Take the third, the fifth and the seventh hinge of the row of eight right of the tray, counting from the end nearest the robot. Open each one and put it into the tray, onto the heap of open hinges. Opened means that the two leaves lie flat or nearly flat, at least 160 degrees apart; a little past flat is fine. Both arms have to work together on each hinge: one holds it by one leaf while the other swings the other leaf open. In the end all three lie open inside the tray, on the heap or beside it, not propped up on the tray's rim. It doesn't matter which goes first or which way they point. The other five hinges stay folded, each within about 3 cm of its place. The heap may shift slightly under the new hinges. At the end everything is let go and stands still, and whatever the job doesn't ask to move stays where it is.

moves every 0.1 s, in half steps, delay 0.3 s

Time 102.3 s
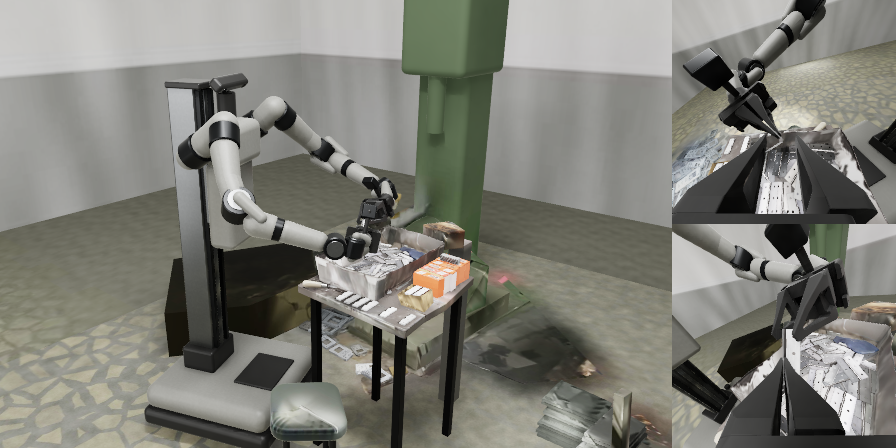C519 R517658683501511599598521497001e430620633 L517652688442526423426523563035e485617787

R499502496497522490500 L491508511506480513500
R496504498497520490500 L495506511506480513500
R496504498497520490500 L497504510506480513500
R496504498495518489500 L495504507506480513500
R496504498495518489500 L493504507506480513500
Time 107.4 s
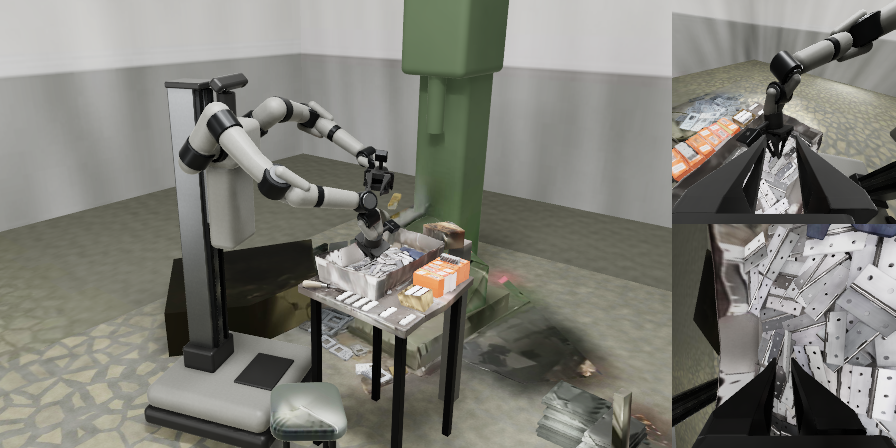C519 R526690705496582556568543441018e455610655 L529639720478524405403491521036e472590813

hold
R500476484
R502452466
R503418446498500498510
R500402434495502495510
R494408419489504489506
R487424406484504484500
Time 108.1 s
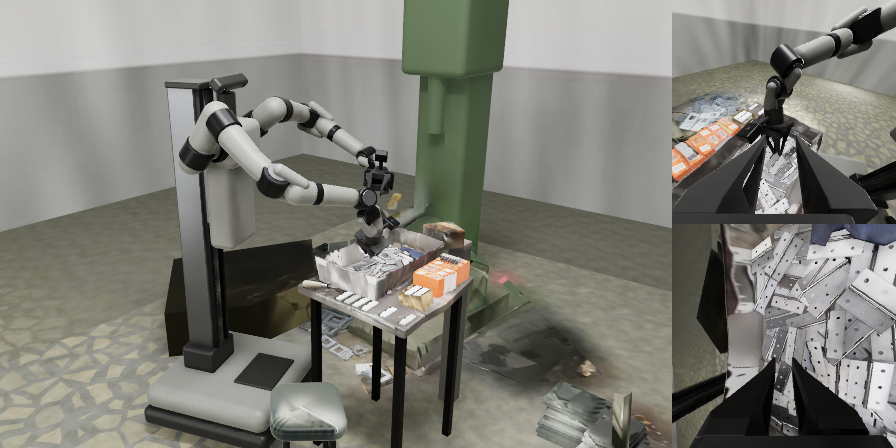C519 R525683701496582557569544442024e452605650 L529639720478524405403491521036e472590813

R482448385480506481500
R477464378480506481500
R475486378482504482500
R472500380484502482500
R474524384482504482500
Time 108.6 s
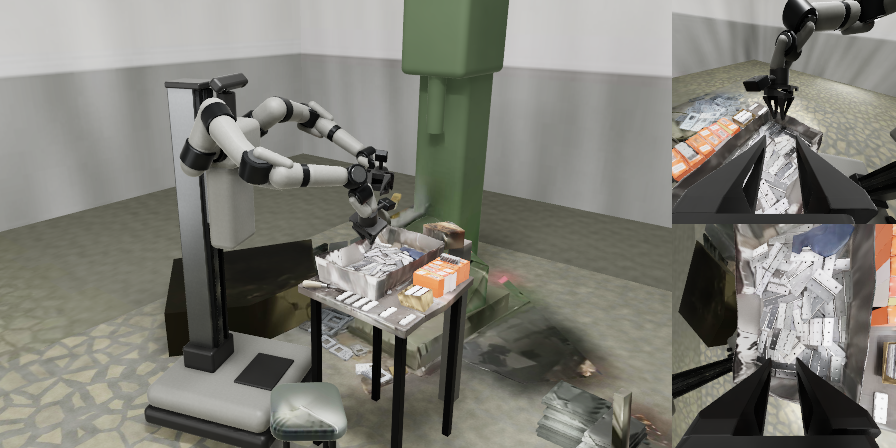C519 R522667682505587549573530438029e443594638 L529639720478524405403491521036e472590813

R475542390482504482500
R476574416484504484500
R480596437484504484500
R486596464486502486500
R494586483490502487500
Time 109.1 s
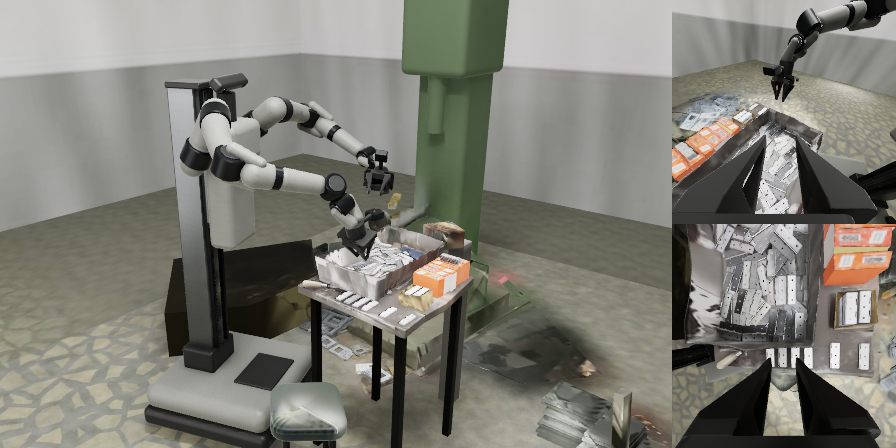C519 R516671654521591536575508435029e428590628 L529639720478524405403491521036e472590813

R501570492493502491500
R502562500
R506542503
R506528501
R508510497e498518502
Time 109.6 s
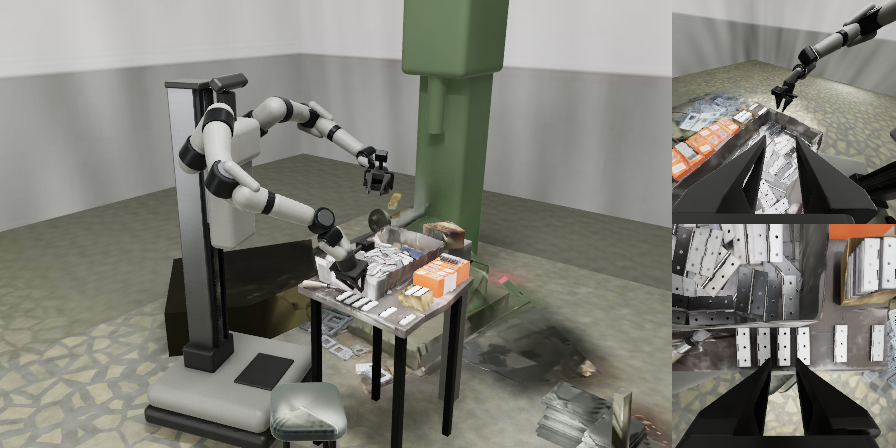C519 R513694647530592527575495434029e425601627 L529639720478524405403491521036e472590813

R507500495
R504496497
R502496496
R503496494
R503496494
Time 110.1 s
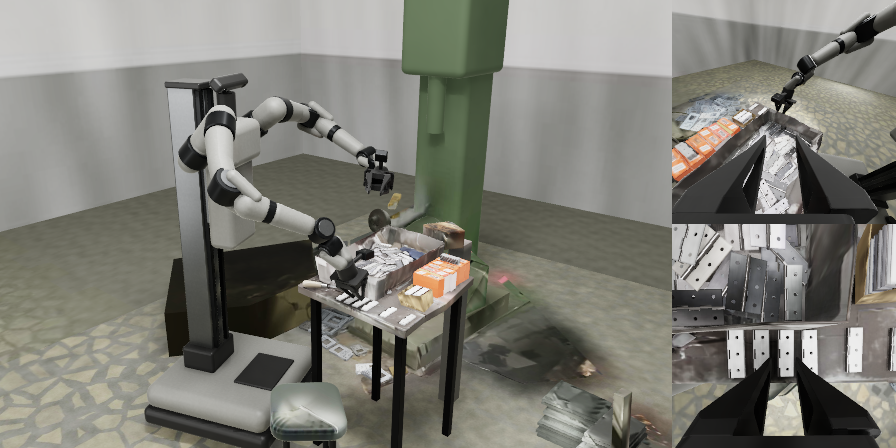C519 R514698649531591528575495434029e426606628 L529639720478524405403491521036e472590813

R505496495
R502498496
hold
hold
hold
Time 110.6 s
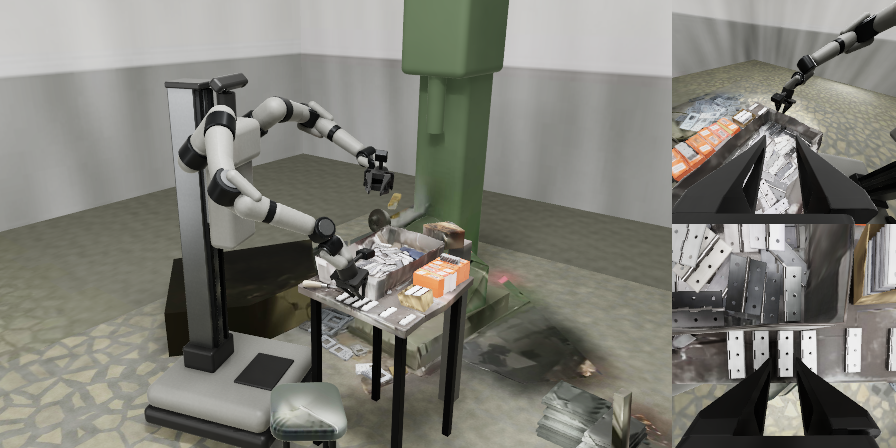C519 R514698648531591527575494434029e426606628 L529639720478524405403491521036e472590813

R500506498
R502512496
R502512498
R502510502
R507506509
R505508505
R503510504
R503510504
